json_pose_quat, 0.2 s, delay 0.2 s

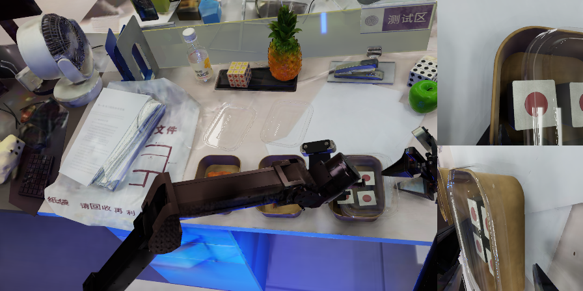R 349 -305 52, 4 84 -54, -6 -53 -84, 52. L 339 -172 33, 57 -15 -80, 1 -98 20, 2. Camera -121 -192 834, 55 31 -77, 18 -95 -24
{"right": {"position": [0.349, -0.305, 0.052], "rotation": [0.481, -0.876, 0.037, -0.004], "gripper": 0.052}, "left": {"position": [0.339, -0.172, 0.033], "rotation": [0.093, 0.949, 0.036, 0.298], "gripper": 0.002}}

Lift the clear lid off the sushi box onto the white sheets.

{"right": {"position": [0.352, -0.294, 0.054], "rotation": [0.478, -0.877, 0.038, -0.011], "gripper": 0.036}, "left": {"position": [0.337, -0.171, 0.030], "rotation": [0.091, 0.951, 0.032, 0.293], "gripper": 0.000}}
